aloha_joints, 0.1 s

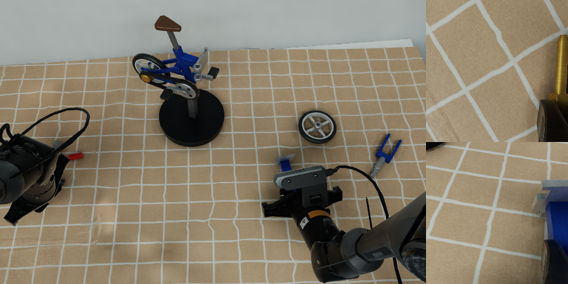R joints 42 109 -22 43 -51 -9, 321 -164 23, 83 5 -55, 8 -100 4, 18. L joints -6 107 -59 24 43 -79, 345 316 18, 13 27 -95, 80 -60 -6, 13. Camera 12 26 776, 48 -6 -88, -13 -99 0
[-0.100, 1.869, -1.028, 0.419, 0.751, -1.373, 0.13, 0.740, 1.905, -0.385, 0.753, -0.898, -0.156, 0.18]

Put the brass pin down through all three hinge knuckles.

[-0.099, 1.856, -1.036, 0.410, 0.771, -1.360, 0.00, 0.742, 1.883, -0.381, 0.767, -0.885, -0.174, 0.00]
